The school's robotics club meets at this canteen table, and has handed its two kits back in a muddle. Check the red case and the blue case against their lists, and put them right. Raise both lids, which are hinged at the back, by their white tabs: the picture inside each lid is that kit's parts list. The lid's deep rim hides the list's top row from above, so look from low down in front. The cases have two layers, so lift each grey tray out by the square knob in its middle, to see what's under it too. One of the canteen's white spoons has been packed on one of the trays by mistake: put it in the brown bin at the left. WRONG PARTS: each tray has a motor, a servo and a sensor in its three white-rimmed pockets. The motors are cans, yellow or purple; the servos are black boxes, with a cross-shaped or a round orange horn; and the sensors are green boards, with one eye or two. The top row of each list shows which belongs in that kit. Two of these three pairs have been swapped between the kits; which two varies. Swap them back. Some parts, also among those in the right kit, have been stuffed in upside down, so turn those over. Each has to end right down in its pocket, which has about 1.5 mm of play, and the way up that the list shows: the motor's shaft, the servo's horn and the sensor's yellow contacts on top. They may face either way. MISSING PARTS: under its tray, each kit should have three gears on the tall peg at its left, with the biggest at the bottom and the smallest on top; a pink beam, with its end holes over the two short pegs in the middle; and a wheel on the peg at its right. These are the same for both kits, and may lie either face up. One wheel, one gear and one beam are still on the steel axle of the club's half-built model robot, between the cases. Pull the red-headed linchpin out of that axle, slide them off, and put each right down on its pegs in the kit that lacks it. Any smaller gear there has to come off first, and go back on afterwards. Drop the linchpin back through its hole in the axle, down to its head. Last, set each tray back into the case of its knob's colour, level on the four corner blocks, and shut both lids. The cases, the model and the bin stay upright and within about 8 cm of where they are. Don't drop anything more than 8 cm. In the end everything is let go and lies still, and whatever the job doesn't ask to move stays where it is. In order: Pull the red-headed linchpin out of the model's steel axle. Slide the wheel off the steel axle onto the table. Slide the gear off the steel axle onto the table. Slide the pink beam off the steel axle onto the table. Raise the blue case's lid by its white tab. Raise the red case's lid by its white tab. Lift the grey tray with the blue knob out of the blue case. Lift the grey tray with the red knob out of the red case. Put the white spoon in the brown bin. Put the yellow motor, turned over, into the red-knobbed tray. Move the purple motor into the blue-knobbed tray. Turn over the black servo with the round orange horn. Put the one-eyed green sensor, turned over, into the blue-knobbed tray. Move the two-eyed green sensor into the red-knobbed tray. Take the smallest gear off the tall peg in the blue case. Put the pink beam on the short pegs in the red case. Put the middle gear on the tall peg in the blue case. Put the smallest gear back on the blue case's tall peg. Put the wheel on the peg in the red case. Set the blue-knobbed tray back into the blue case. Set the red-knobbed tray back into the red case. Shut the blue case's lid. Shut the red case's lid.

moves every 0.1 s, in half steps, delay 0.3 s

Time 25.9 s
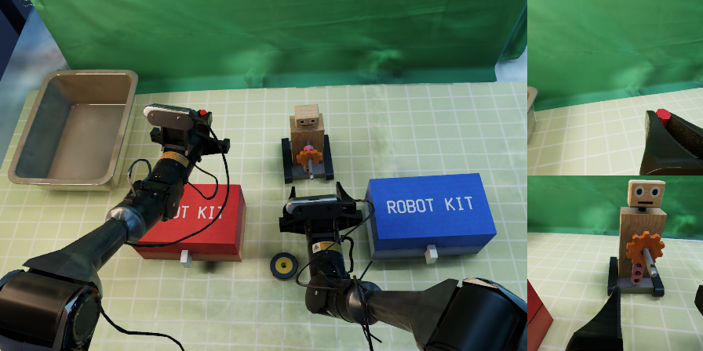C561 R508689347496527596600497505078 L457671379521531593597501477012

R492474507506500505500
R496480505505500504500
R497486501
R497488501
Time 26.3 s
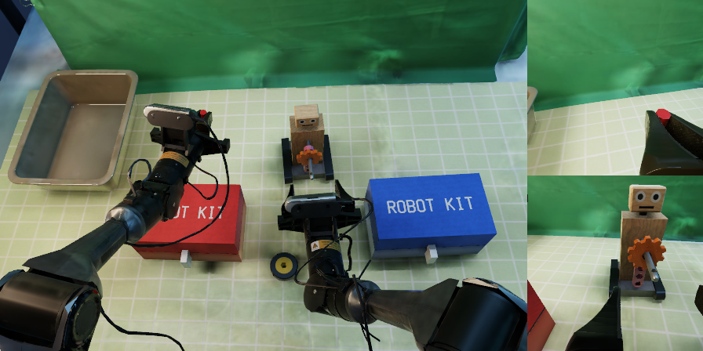C561 R507687348496526597600498505078 L457671379521531593597501477012

R499490502
R499492502
hold
hold
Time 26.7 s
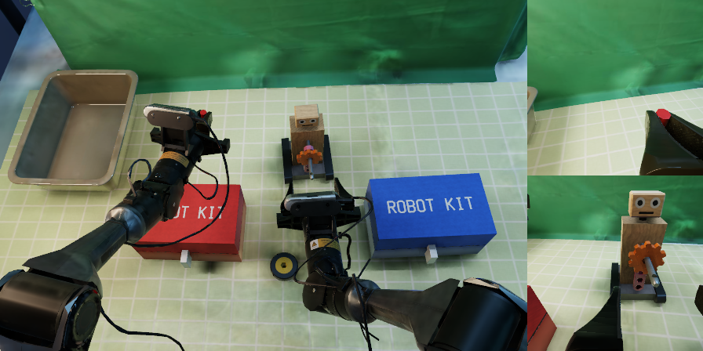C561 R507686349496525597600498505078 L457671379521531593597501477012

hold
hold
R499500513500500500483
R501500527500502500483
R500500544500502500492
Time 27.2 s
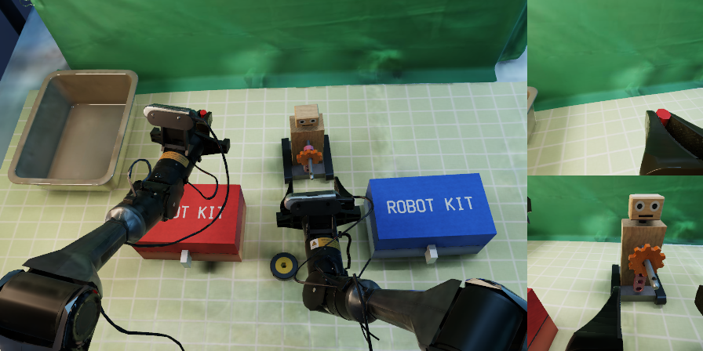C561 R507686349496525597600499505078 L457671379521531593597501477012

R501510557
R499520556496498494500
R498524549494498493500
R496524538494498493500
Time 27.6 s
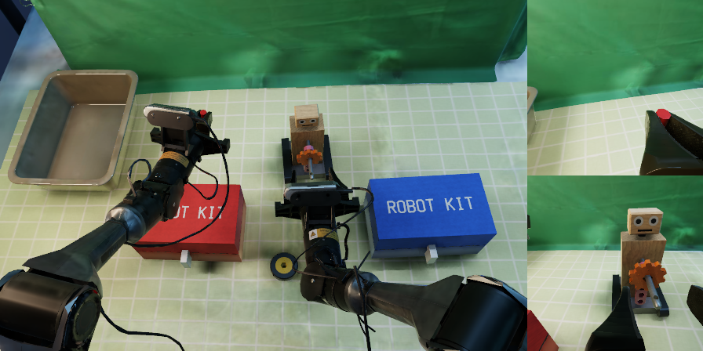C561 R507682355497521598600502503062 L457671379521531593597501477012

R495524531494498495500
R498526519494496495500
R498526510494496495500
R498524504495498496500
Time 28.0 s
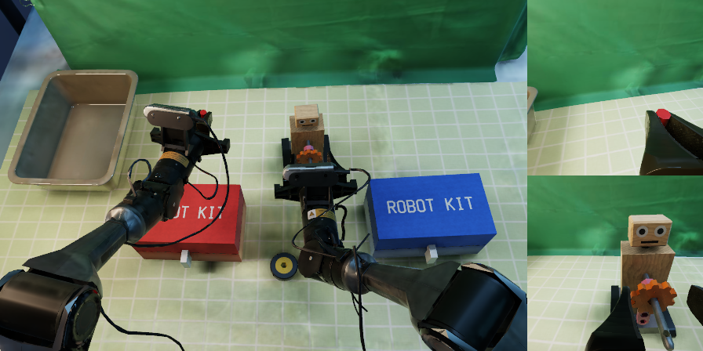C561 R506682362497521598600501503062 L457671379521531593597501477012

R497524501495498496500
R499524502495498498460
R499522502495498498460
R500520500495498498460
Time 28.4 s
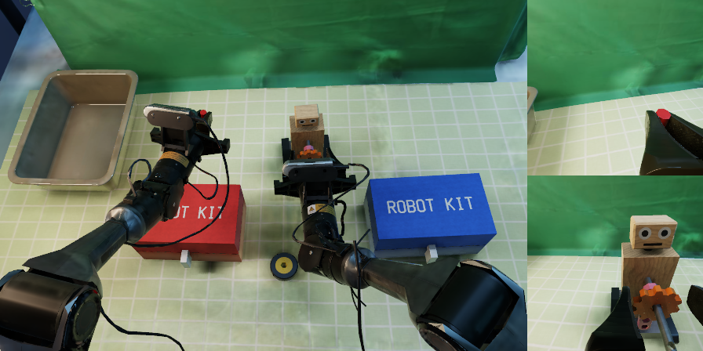C561 R506683363496522598600500504054 L457671379521531593597501477012

R502518501495500498460
R501516498496500498460
R501516498496500498460
R501514478
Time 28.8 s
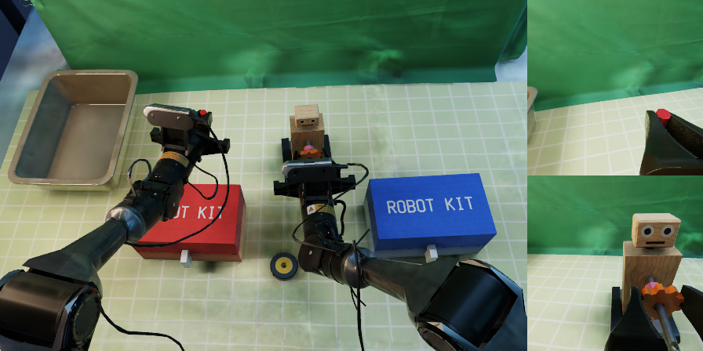C561 R506683363496522598600500504046 L457671379521531593597501477012

R500512461
R503512435
R504514417
R506514408
R506514404495500502490
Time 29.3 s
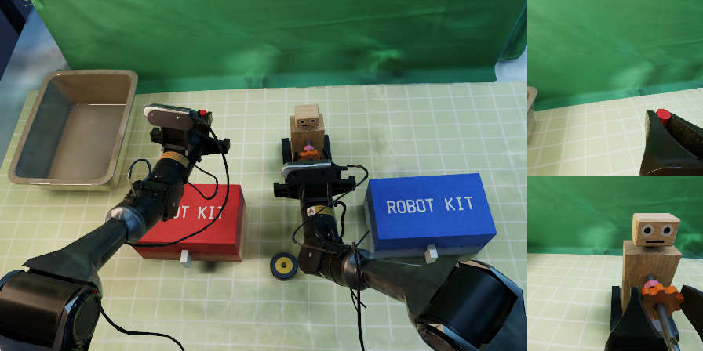C561 R506683359496521598600498505046 L457671379521531593597501477012

R500520417487494510490
R497526429479488517490
R491508448477482527490
R487494459477482531490
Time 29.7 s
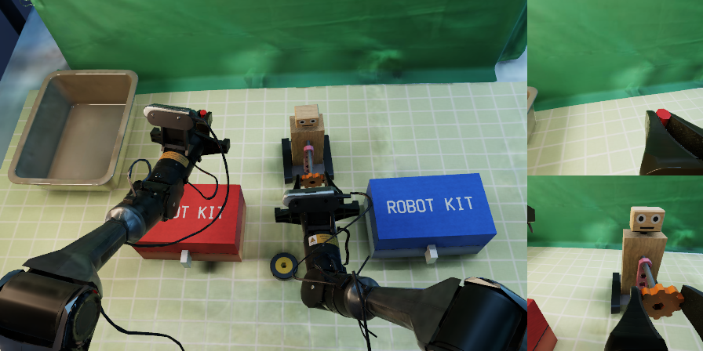C561 R506687346495525597600497506046 L457671379521531593597501477012

R476492461475478532490
R474494460475478532490
R471496456470480533490
R470496454469480530490
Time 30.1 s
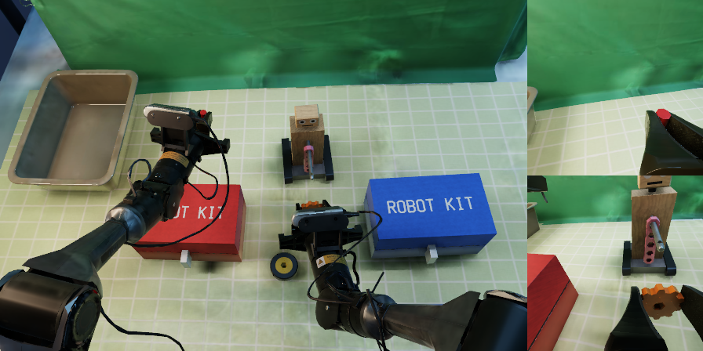C561 R504692338481540590598513515046 L457671379521531593597501477012

R472494450467482529490
R475494447466484527490
R476494446463486523490
R478496446462486520490
